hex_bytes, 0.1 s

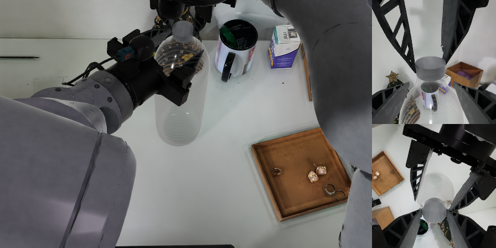R 15 520 438, 0 100 1, -96 0 28, 31. L 16 566 438, 61 23 76, 78 1 -62, 61. Camera 847, 3 88 47, 100 -4 0

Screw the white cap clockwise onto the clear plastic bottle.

8008008008047FDA56A977FB7FF8008008008005F1
